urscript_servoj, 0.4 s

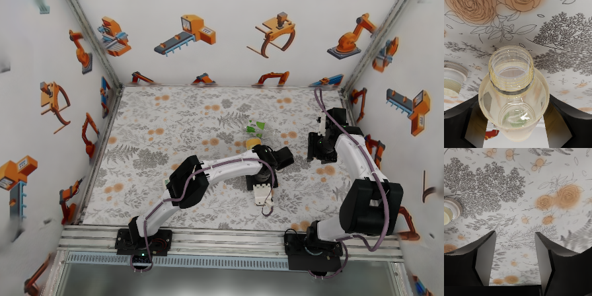R joints -5 86 64 -49 0 1, 298 -335 102, 32 -3 -95, -10 -100 0, 49. L joints -64 135 115 -64 -9 111, 269 -118 45, 17 -5 -98, -11 99 -7, 61. Camera -135 6 942, 49 2 -87, 3 -100 -1
servoj([-0.0832, 1.5057, 1.1197, -0.8537, -0.0060, 0.0196]) # right
rq_move(125) # right
servoj([-1.1249, 2.3518, 2.0147, -1.1115, -0.1639, 1.9366]) # left
rq_move(94) # left

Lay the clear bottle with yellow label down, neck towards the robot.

servoj([-0.0840, 1.5057, 1.1197, -0.8483, -0.0060, 0.0185]) # right
rq_move(123) # right
servoj([-1.1180, 2.3967, 2.0190, -1.1542, -0.1731, 1.9678]) # left
rq_move(101) # left
